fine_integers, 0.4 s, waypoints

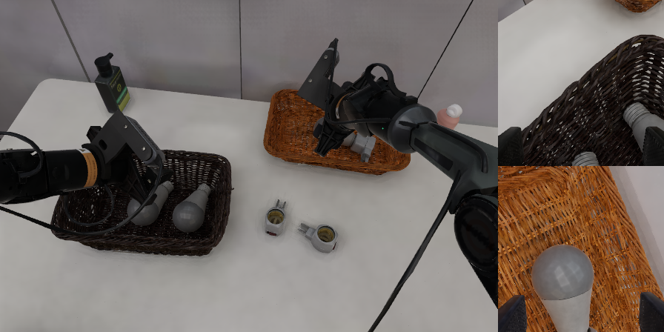R 505 -148 134, 62 10 -78, 73 -43 53, 64. L 344 161 148, 63 -43 -65, -64 -76 -12, 68. Camera 0 -57 675, 56 8 -83, 15 -99 0
50478,-14841,13386,22817,14992,8791,6429,34444,16136,14760,25076,-9936,12112,6815

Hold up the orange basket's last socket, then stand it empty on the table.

50889,-17766,12836,23157,16512,3925,6448,34718,13255,16820,23580,-12226,13692,6804
